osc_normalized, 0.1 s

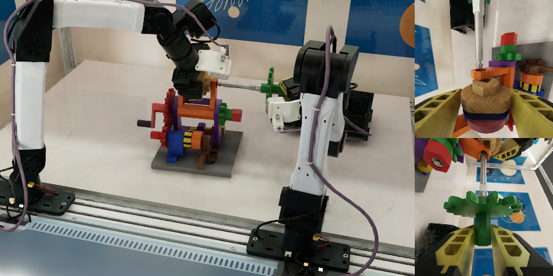R 352 -205 184, 66 75 6, -8 -1 100, 22. L 316 -12 197, 56 -20 -80, -82 -7 -56, 68. Camera -816 -344 756, 82 23 -52, 27 -96 0

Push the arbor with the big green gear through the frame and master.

[0.000, 0.000, 0.000, 0.000, 0.000, 0.000, 1.00, 0.015, 0.002, -0.007, 0.000, 0.000, 0.000, 0.42]
